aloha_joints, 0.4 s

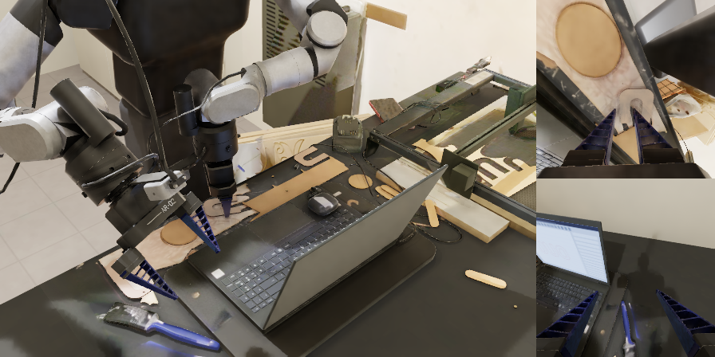R joints 2 -49 -13 -127 -52 61 -85, 435 -319 206, 77 22 -60, 26 -97 -2, 103. L joints -71 12 -87 -100 55 85 102, 183 -53 15, 0 0 -100, -86 52 0, 34. Camera 922 -651 809, -57 56 -60, 70 71 0
[-1.232, 0.203, -1.512, -1.752, 0.967, 1.487, 1.789, 0.33, 0.027, -0.846, -0.228, -2.212, -0.905, 1.064, -1.478, 1.00]

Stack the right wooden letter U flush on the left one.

[-1.233, 0.202, -1.511, -1.751, 0.969, 1.487, 1.790, 0.00, 0.027, -0.846, -0.228, -2.212, -0.905, 1.064, -1.478, 1.00]
